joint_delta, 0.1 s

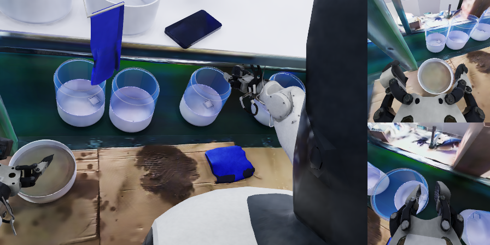R joints -52 -63 77 -74 -59 -20 35, 654 -265 199, 83 36 -42, 41 -91 2, 35. L joints 126 -69 -116 -125 59 -23 -12, 358 353 222, 93 -25 -27, -26 -96 -2, 120. Camera 2 205 879, 52 -31 -80, -17 -95 26

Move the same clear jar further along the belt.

R497500500502501500503501
